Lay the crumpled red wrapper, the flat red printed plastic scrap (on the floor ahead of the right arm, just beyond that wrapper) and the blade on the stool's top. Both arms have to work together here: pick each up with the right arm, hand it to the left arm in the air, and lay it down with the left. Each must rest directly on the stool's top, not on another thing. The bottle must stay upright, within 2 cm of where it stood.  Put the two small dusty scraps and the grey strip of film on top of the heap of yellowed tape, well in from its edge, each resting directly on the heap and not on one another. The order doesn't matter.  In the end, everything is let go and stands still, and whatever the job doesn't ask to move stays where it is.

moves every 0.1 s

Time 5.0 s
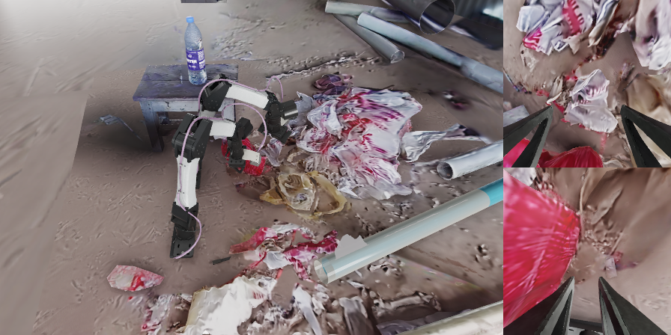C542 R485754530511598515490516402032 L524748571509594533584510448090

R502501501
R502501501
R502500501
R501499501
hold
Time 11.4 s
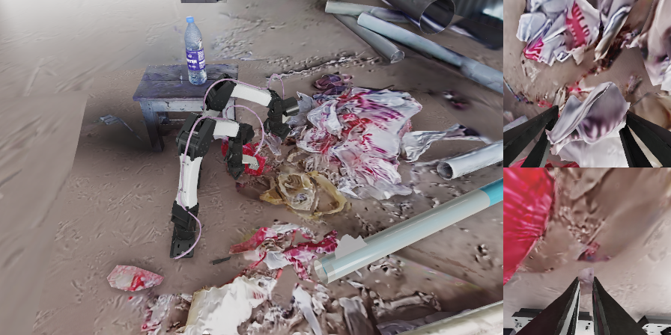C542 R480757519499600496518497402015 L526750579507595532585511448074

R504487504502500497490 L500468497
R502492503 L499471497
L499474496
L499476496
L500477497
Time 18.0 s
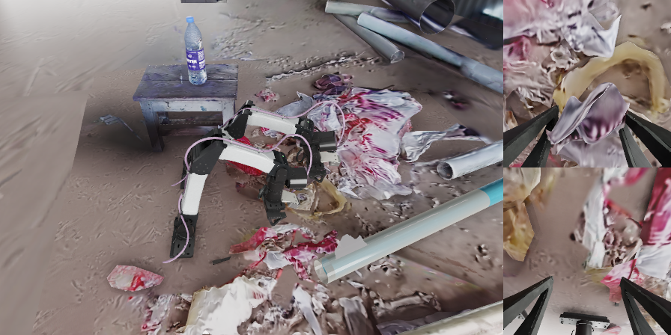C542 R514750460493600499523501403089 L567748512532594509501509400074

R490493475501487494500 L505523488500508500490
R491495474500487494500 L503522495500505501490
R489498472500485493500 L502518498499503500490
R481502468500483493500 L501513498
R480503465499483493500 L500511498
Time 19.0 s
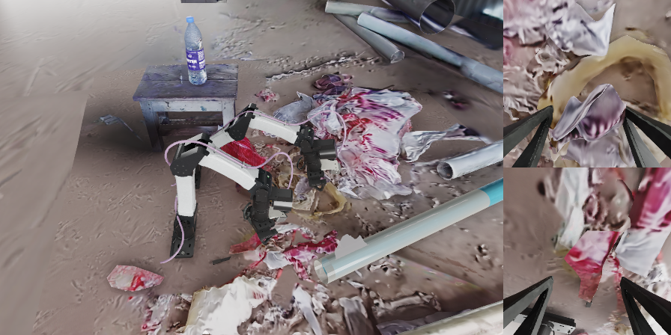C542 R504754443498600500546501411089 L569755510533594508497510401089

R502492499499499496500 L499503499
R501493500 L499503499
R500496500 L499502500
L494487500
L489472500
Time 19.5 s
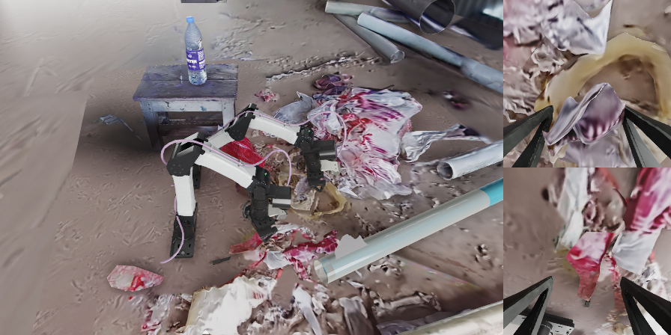C542 R505752443501600499547499412089 L568757509532594507495509401089

L484459499
L480453511498496502500
L477451523497492502500
L477456530496490503500
L476467539496487504500
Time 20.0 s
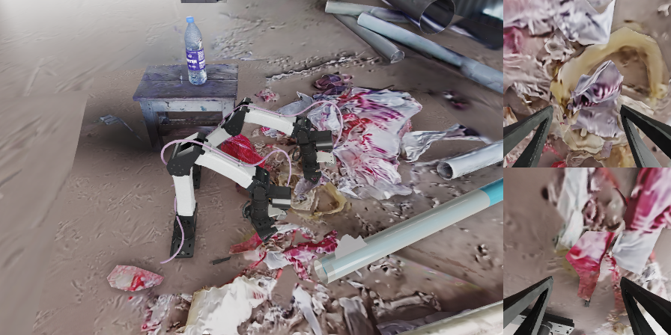C542 R504752443501600499547499412089 L562747513528596506498507400089

L474478545496486506500
L471486546496485508500
L471487543496485507500
L471486541496485506500
L471484539496485505500
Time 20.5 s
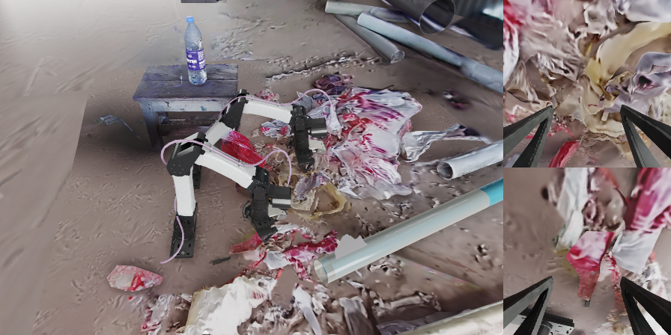C542 R504752443501600499547499412089 L552747531516599507515504401089

L472483539496485505500
L472485539497485505500
L471487539497485505500
L468489538497485505460
L468490537498484505460
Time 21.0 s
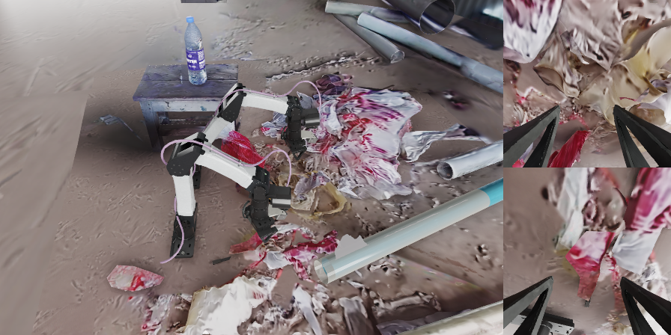C542 R504752443501600499547499412089 L543748547507600505532503405060

L469489536498485505478
L470490535499485504500
L468492535499484504500
L468492533499485504500
L469493534499484504500
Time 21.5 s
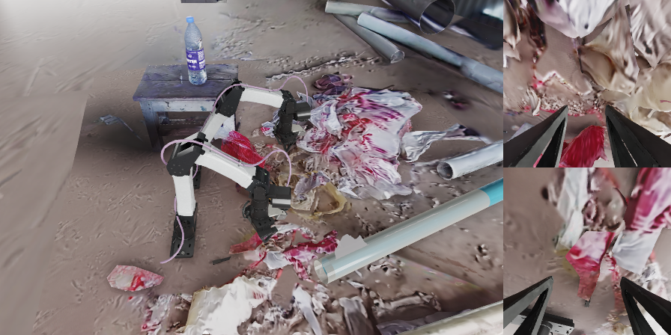C542 R504752443501600499547499412089 L532750561499600504548504412049

L469494534500484504500
L468495531500485504500
L467496531500485505500
L469496530501485504500
L471495529501486503500
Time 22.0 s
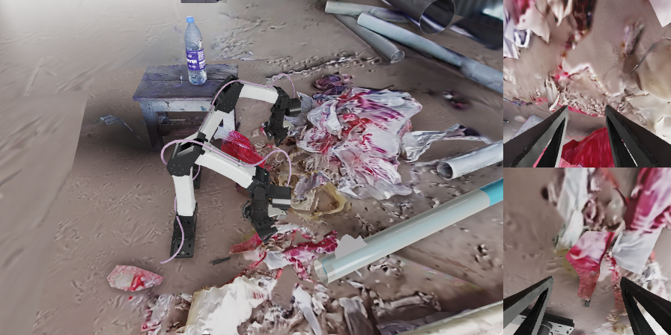C542 R504752443501600499547499412089 L521754573492600501563506422049

L477493520501489503500
L481492518502491502500
L483492515503492502500
L482494515503492502500
L482493515503492502500
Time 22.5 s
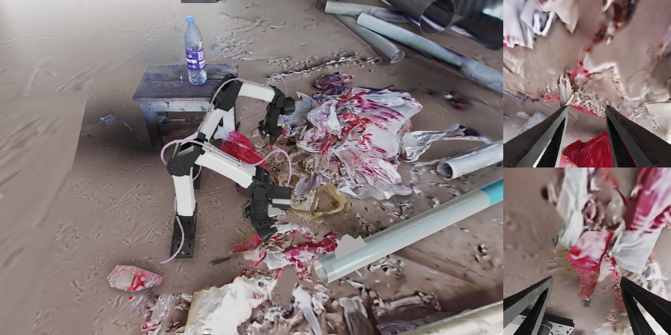C542 R504752443501600499547499412089 L515756579489599499569507428049

L485492515503492502500
L487491513503493501500
L488491511503494501500
L488492510503494502500
L487492510503494502500
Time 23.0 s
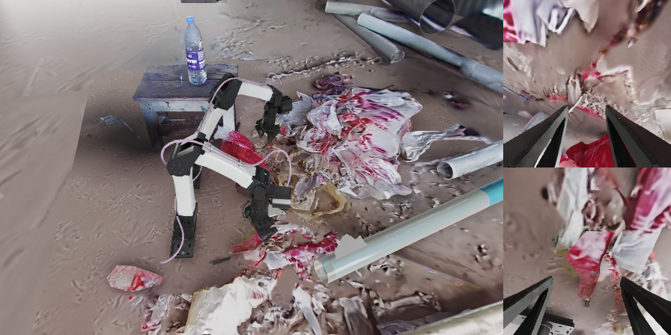C542 R504752443501600499547499412089 L513757582488599499573508432049

L488492510503495502500
L489492508503496502500
L491491506503496502500
L492491505503497502500
L492491504503497502500
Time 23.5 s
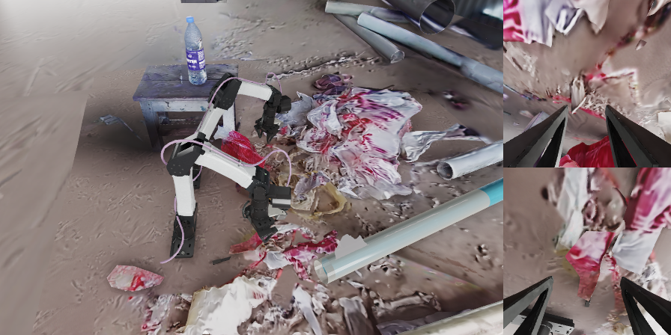C542 R504752443501600499547499412089 L512758583488599499574508433049

L492491504503497502500
L493491503502497501500
L494491502
L495493501
L497496499
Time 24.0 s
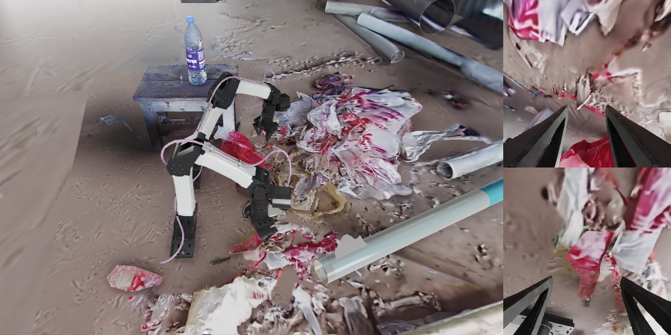C542 R504752443501600499547499412089 L510755584487599501576510436049

L499499499
hold
hold
hold
hold
L497510500500502500500
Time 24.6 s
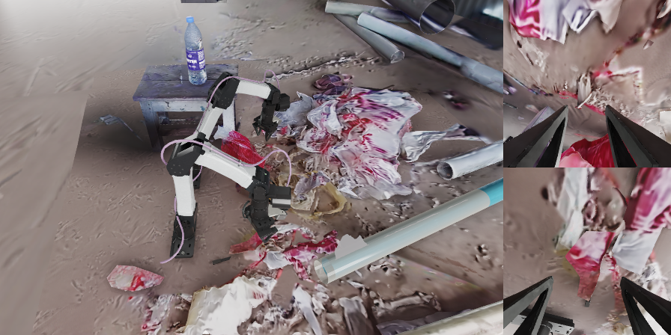C542 R504752443501600499547499412089 L510755584486599501576511436049

L492519500500503500500
L492531501500503500500
L496536505501503498500
R500510500 L504529508502503496500
R500519499 L506524508502502496500
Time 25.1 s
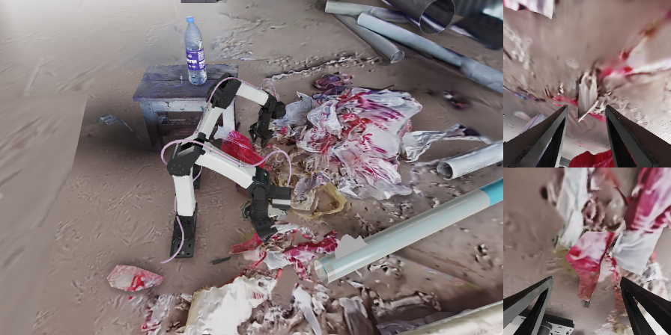C542 R504754443501600499547499412089 L505765583485599499575511435049

R499528499 L507520507502502497500
R502529498 L505520505
R506522499 L503518503
R508515498500500497500 L501516502
R508511498500500496500 L500514502
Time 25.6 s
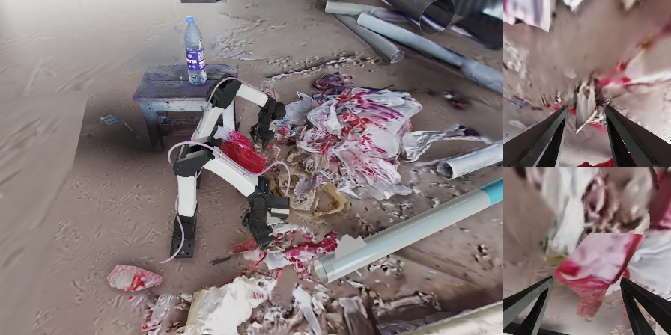C542 R502763443498600499547500412089 L506767584488599502575510435049

R506510498500499497500 L500514501
R504507498 L500513501
R504503498 L499513501
R504501498500500498460 L499511501499501501462
R502500498500500499460 L499508501500501501462
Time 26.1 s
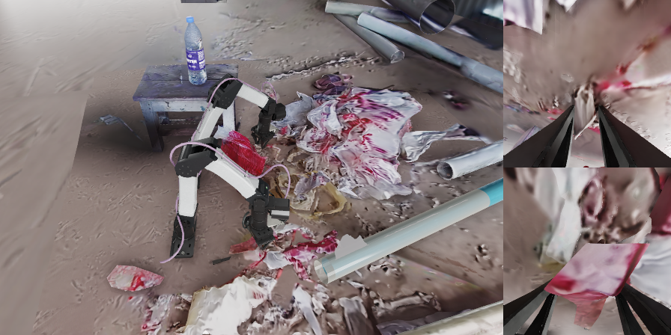C542 R504766443500600499547499412071 L507768584488599501574510434031

R501500498500500499477 L498507500499501501481
R501500498500499500493 L497506500500500502490
R501500499500499500494 L497506500500500502490
R501500499500499500494 L497506500500500502490
R501500500500499500504 L497506500
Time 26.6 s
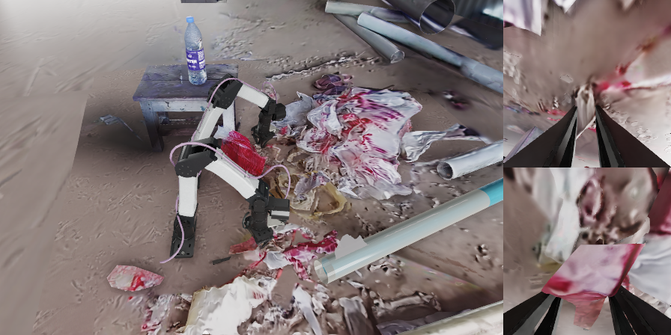C542 R504766442500600499547499411054 L507768584488599501574510433022

R501500500500499500490 L497506500
R501484500 L499493500
R501468500500500500504 L501479500
R501453500 L502467499
R501443500 L505456499
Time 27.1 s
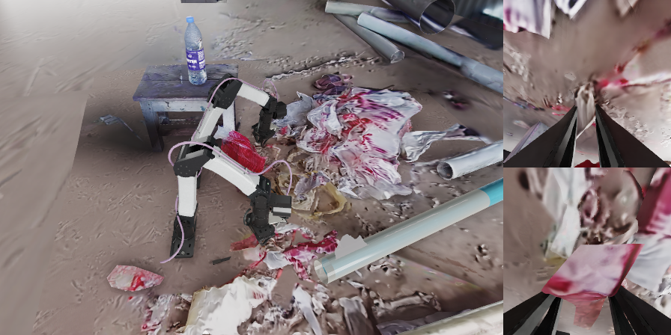C542 R505759442500600499547499412054 L507765585487599501574511433022

R498455500 L504459497
R493473501 L501465495
R490488501 L499471495
R493492501 L500472496
R497492501 L503471498
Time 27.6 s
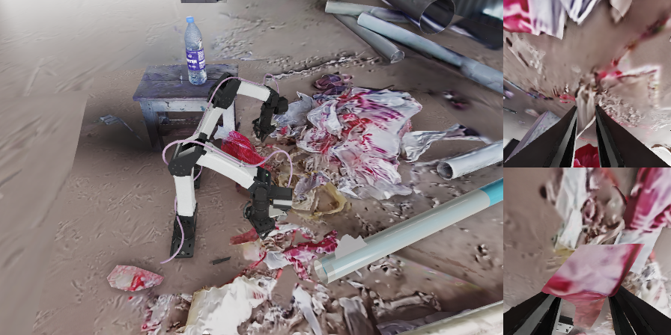C542 R505752442500600499547499412054 L507759585484599500573512433022

R498492501 L504471498502499497490
R500492501 L504471498502499497490
R502492500 L504473498502499497490
R503494500 L505475498502499496490
R502497500 L504477498502499496490
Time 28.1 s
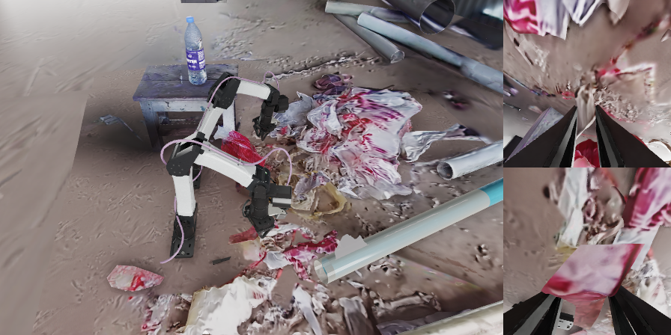C542 R504750442500600499547499412054 L507757585483599499573512433022

L504479498502499496490
L505479498502499496490
L505478498502499496490
L505481499502499496490
L504487498501499497490
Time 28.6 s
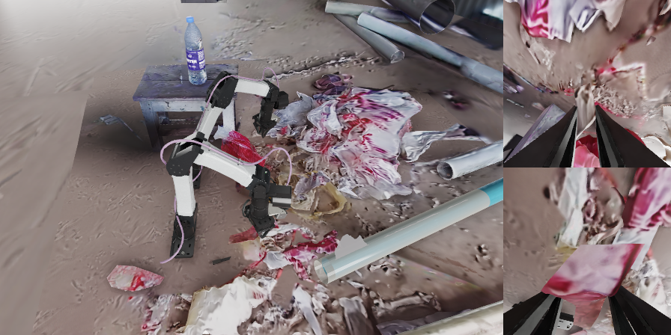C542 R504750442500600499547499412054 L508752585486599501574511434022

L502495497
L500502498
L500503499
L501503499
L501503499
L501503499
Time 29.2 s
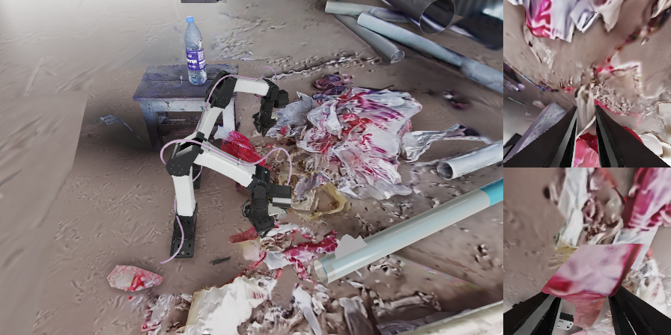C542 R504750442500600499547499412054 L508751584487599501575511434022

L501503500
L500503500
L500503500
L500503500
L500503500
R508493510502506498500 L508501488500507500490
R517486520504512497500 L515500475500513500490
R518484520504513497500 L516499474500513500490
